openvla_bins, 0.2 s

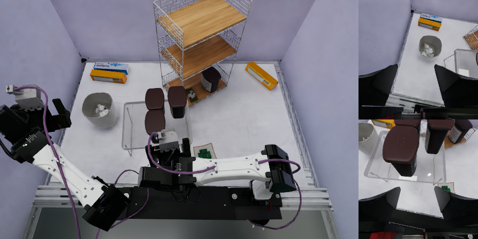R -39 107 782, -15 -58 80, 98 -18 5, 91. L -434 -18 738, -14 -57 81, 99 -15 7, 89. Camera 940, -2 -49 -87

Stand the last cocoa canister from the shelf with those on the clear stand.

146 121 130 128 123 123 254 128 128 128 128 128 128 249
